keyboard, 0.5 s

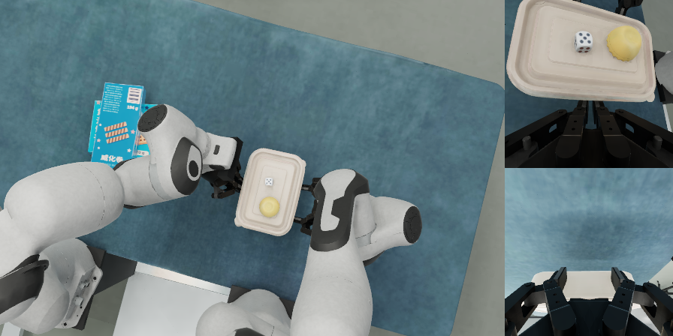R 106 1286 19, -56 82 13, -24 -1 -97, 62. L -40 1294 64, 48 80 -35, -22 -28 -94, 8. Camera 1400, -1 100 8, 100 1 0

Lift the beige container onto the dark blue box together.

R> a52 r15 w25 q1 L> a53 r15 w22 q1
